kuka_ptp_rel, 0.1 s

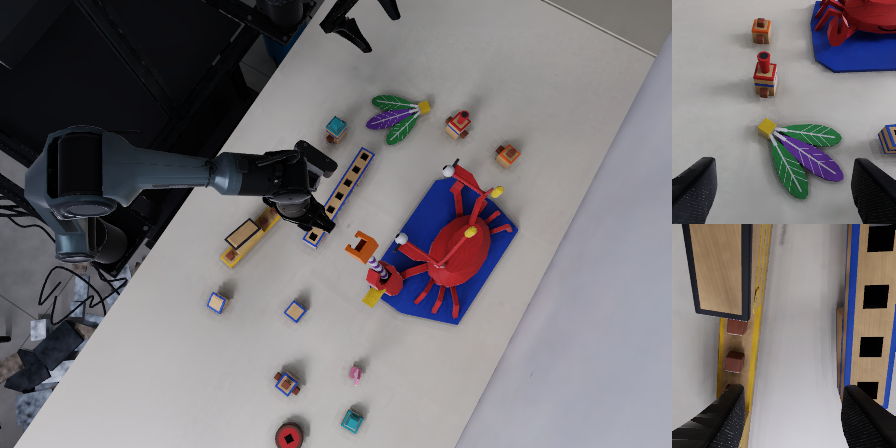R joints 43 112 -79 3 64 -48, 273 -58 96, -4 -1 -100, 100 -3 -4, 51. L joints -6 38 -26 -5 31 5, 232 279 204, 77 -7 -64, -10 -100 -1, 78. Camera 453 -195 964, -12 18 -98, 84 55 0

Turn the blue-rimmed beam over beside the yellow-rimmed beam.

R: PTP_REL {A1 0.11, A2 0.93, A3 -1.14, A4 -0.01, A5 0.09, A6 -0.14}
R: GRIP(51.3)
L: GRIP(78.5)
